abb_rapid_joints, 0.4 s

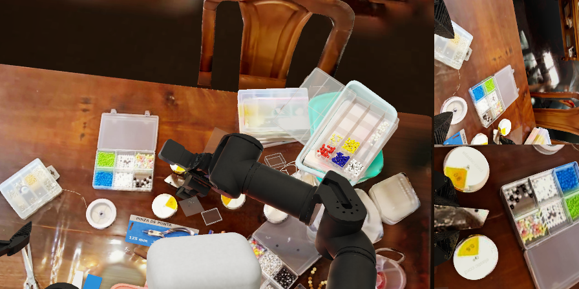R joints 115 -169 -93 -78 -55 57 7, 434 103 23, 12 38 -92, 95 -30 0, 32. L joints 33 8 61 -139 1 45 -77, 265 449 221, 75 -30 -59, -36 -93 2, 92. Camera -29 -44 1565, 35 4 -93, 12 -99 0
T_ROB_R: MoveAbsJ [115.5,-169.4,-93.2,-78.4,-55.0,57.0,7.4], vmax, fine, tool0;
T_ROB_R: g_MoveTo 32.3;
T_ROB_L: MoveAbsJ [32.9,7.6,60.6,-139.0,0.8,44.9,-76.7], vmax, fine, tool0;
T_ROB_L: g_MoveTo 92.3;

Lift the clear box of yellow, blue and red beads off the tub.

T_ROB_R: MoveAbsJ [115.8,-169.8,-92.9,-77.8,-54.9,57.2,7.2], vmax, fine, tool0;
T_ROB_R: g_MoveTo 44.4;
T_ROB_L: g_MoveTo 92.4;
